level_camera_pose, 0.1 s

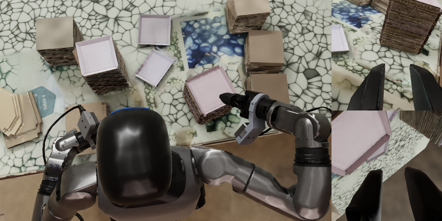R 148 736 224, -62 65 43, -76 -64 -13, 20. L -115 832 186, 87 14 48, 50 -24 -83, 20. Camera 948, 0 97 25, 100 0 0
R537684306438565543424436487020 L471708297587514548550476417020

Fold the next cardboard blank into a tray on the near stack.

R537684306437565543425436487020 L459706286574507567563455436021
